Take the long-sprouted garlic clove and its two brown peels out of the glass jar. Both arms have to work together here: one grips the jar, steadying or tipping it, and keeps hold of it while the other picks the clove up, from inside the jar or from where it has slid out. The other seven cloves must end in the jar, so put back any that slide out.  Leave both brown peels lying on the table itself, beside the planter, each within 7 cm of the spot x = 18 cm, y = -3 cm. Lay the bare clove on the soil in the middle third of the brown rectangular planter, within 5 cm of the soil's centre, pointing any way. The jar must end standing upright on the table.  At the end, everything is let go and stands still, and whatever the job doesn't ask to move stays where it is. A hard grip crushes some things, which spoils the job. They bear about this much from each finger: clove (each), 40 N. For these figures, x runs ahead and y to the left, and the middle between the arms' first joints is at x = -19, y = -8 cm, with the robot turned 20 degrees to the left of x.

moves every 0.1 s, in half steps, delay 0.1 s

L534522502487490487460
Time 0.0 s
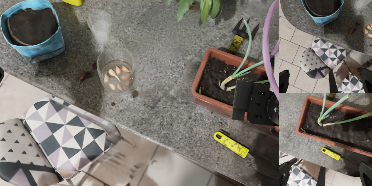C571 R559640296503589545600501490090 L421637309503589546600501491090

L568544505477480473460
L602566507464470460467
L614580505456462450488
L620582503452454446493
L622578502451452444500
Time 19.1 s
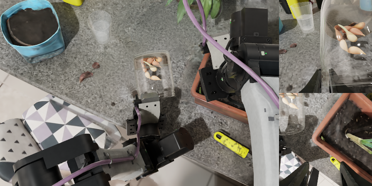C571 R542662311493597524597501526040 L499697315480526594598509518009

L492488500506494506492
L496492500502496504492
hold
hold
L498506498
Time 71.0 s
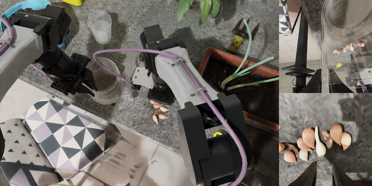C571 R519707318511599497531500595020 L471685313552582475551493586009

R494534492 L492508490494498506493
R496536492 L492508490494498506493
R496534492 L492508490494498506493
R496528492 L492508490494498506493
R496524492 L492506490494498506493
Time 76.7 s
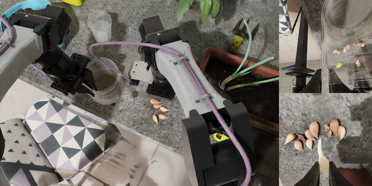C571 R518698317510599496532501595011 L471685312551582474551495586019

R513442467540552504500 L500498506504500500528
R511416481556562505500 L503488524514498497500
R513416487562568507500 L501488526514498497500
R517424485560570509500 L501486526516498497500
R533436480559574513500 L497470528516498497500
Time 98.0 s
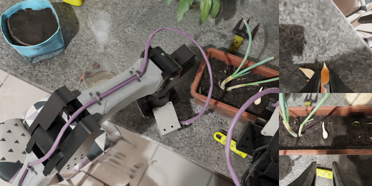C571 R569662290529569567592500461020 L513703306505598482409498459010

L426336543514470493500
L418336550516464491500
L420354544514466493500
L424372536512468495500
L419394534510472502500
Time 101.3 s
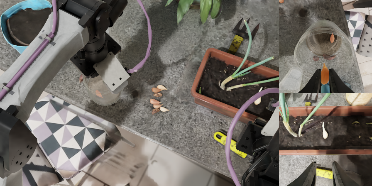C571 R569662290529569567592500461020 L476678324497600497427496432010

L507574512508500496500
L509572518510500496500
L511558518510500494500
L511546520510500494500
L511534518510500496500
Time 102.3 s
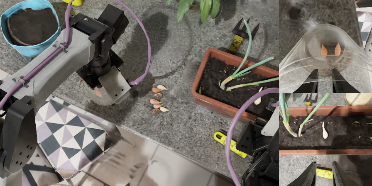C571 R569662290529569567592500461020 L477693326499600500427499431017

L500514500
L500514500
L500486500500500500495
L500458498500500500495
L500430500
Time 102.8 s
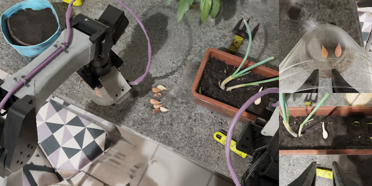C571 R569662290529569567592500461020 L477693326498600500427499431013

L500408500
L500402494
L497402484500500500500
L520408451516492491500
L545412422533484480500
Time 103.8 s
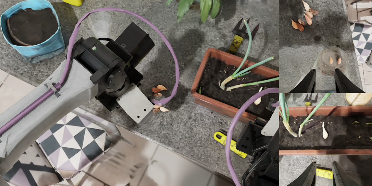C571 R569662290529569567592500461020 L494676311511598514434518427023

L598588502471478481500
L606590499465482482500
L612580497463484480500
L600556497469486479500
L584542496473488479500
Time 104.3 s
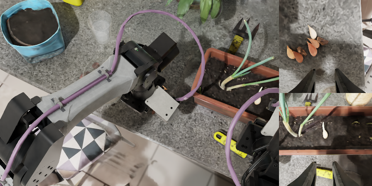C571 R569662290529569567592500461020 L510698311514599494442503418023

L562534493479492483500
L548534494485494487500
L536520496491496488500
L528504499496496490500
L524490501500496490500
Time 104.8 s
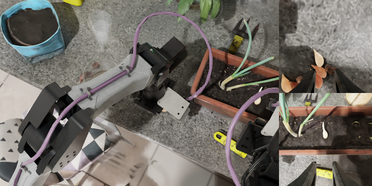C571 R569662290529569567592500461020 L515706310518597485445497417023

L522486501500498490500
L520486501500498492500
L518486499500498492500
L516488501500498494500
L512490501
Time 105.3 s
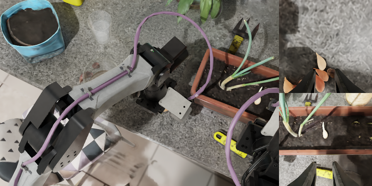C571 R569662290529569567592500461020 L517706310520597484446498416023

L508490504
L502496502
hold
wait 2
L500516500502496504500
L502532500504492508500
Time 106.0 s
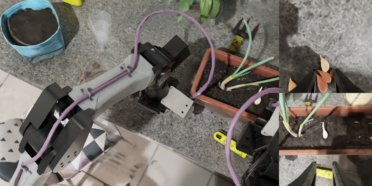C571 R569662290529569567592500461020 L518705311522596485446499416023

L500542500504492508500
L494550500502496508500
L488546501502496508495
L486536503502498508495
L486526503502498508495
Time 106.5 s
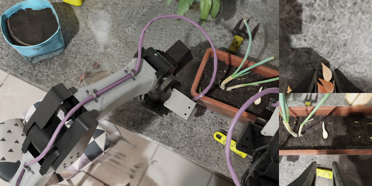C571 R569662290529569567592500461020 L520708310522597486448500414019

L488520503502498508495
L486520501500498508495
L486520501500500508495
L488520501500500506495
L490516498500500506495
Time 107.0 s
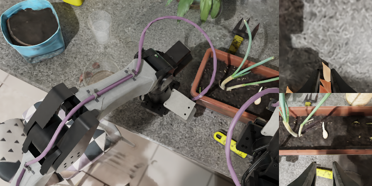C571 R569662290529569567592500461020 L519710311521597487449500414010

L492510498
L494506502
L496506504
L496506504
L496506502
L492476502500500500495
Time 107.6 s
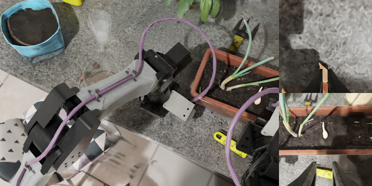C571 R569662290529569567592500461020 L519710310520597487449499414006

L486444501500500500495
L476414501
L468390501502502500500
L448352508508504496500
L435322513512506489500
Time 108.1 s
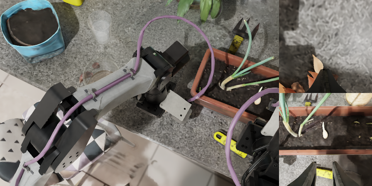C571 R569662290529569567592500461020 L514705310515598486449495414000

L421312514513506487508
L408322508512508489500
L408350502510510496500
L410370500508510498500
L408392512508510506500
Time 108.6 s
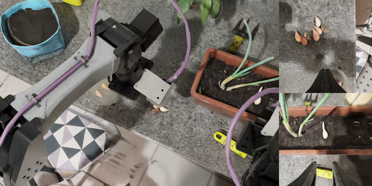C571 R569662290529569567592500461020 L498679316517598494448504414000

L403404522509506512500
L407436534509504520500
L416468536507500524500
L433490527503500524500
L449504522499500522500
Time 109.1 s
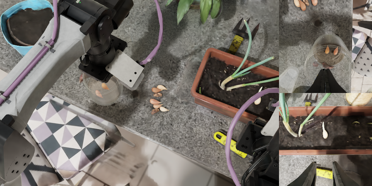C571 R569662290529569567592500461020 L481672324505600500449503414000

L468498511499502514500
L484484501500502506500
L494472494
L498470492
L500470492
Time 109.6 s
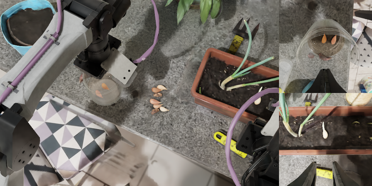C571 R569662290529569567592500461020 L477676327496600500450498414000

L502472492
L502474492
L502480492
L502486492
L502488496
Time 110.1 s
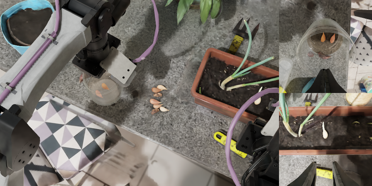C571 R569662290529569567592500461020 L477674326496600499449497414000

L502488498
L502490500
L502492500
L500496500
hold
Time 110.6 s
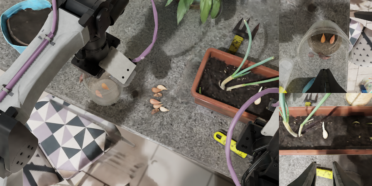C571 R569662290529569567592500461020 L477672326498600500449499414000

hold
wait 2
L543496482493498488523
L588490464489496476523
L622512452485496471514
L644544443481498469500
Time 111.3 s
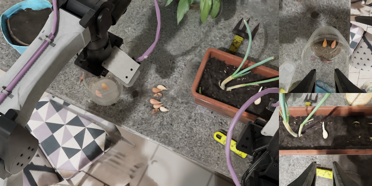C571 R569662290529569567592500461020 L485670323507600498449502414023

L638582448479498473500
L628612458479496479500
L627632466479496481500
L631638468481498481500
L615632473485498483500
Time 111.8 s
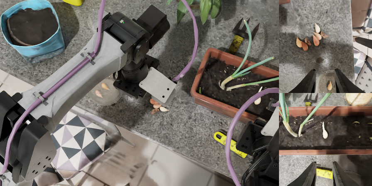C571 R569662290529569567592500461020 L508685312520597487446499416023

L599624477489498484500
L569610485494496490500
L548602492496496494500
L530590497498496496500
L520584497
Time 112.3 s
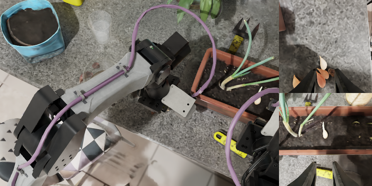C571 R569662290529569567592500461020 L520701309525595484446500416023

L510568500
L502556502
L494546504
L486544505
L488540503494500502500
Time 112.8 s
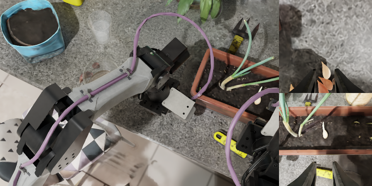C571 R569662290529569567592500461020 L520706310527595485447502415023

L492536500494500502500
L498534496
L502534492494502502500
L502534492494502502500
L502534492
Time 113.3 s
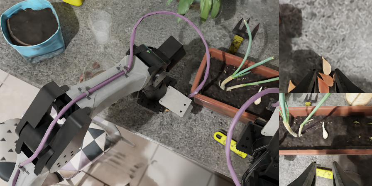C571 R569662290529569567592500461020 L519707311527595485447501415023

L500530492
L500522494
L502510496
hold
hold
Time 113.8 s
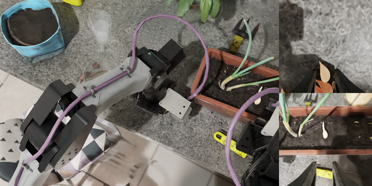C571 R569662290529569567592500461020 L519710310526595483447499415023

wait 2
L498504500
L496506500
L498504500500500500495
L498502500500500500495
L500500500500500500495
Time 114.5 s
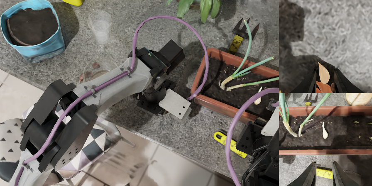C571 R569662290529569567592500461020 L518711310526595482447499415019

L500500500500500500495
L500500500500500500495
L500500500500500500495
L500500500500500500495
hold
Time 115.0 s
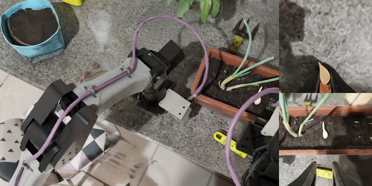C571 R569662290529569567592500461020 L518711310526595482447499415010

hold
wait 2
L494470500500500500495
L488440499500500500495
L480410501502500500495
L474380505504500500508
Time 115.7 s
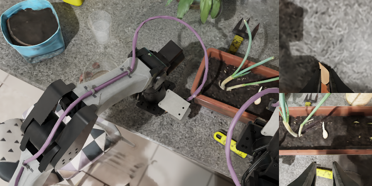C571 R569662290529569567592500461020 L517710309524595480447495416009

L455344522514498497500
L437326531520498499500
L417328534522498503500
L407338534524498509500
L403360530523500513500
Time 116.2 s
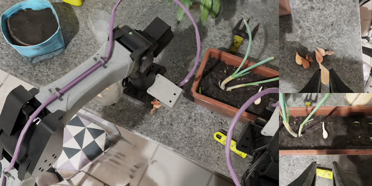C571 R569662290529569567592500461020 L508685315526596488448503414010

L401378525521500515500
L391402527517500523500
L383420533517502527500
L385454533514502533500
L389486531512504538500
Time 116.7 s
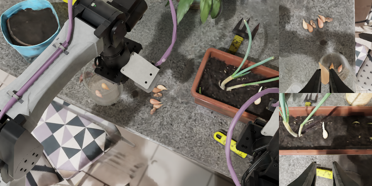C571 R569662290529569567592500461020 L490671322516599496449505414010

L409502522508504536500
L425508519507504532500
L449506512505502524500
L464504506503502516500
L474500501501500512500
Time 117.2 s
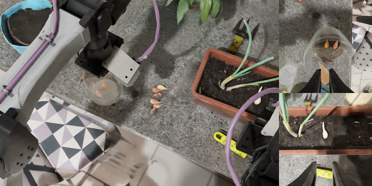C571 R569662290529569567592500461020 L480672326503600500447501415010

L480498499500500510500
L480498499500500508500
L482498499500500508500
L484498499500500508500
L488496499
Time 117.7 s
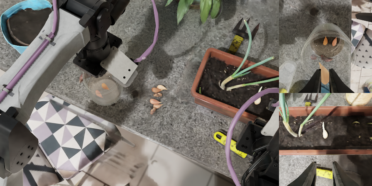C571 R569662290529569567592500461020 L478672326500600500447500415010

L494496498
hold
hold
L502496502
L504496502
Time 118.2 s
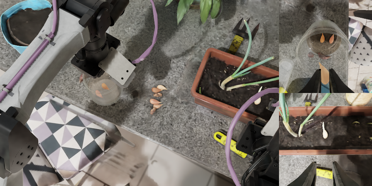C571 R569662290529569567592500461020 L477672325498600499447498415010

L504498502
L504498502
L504498502
L502498502
L502498502
L502498502
L502518506
L502540508
L502566506
L500580504
L502582508
L505578512506500496500
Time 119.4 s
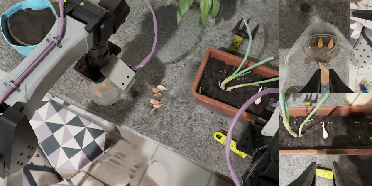C571 R569662290529569567592500461020 L477684325496600497447495415010

L507566514506498494500
L507554514506500496500
L507540512506500496500
L502534508
L500528502500500498514
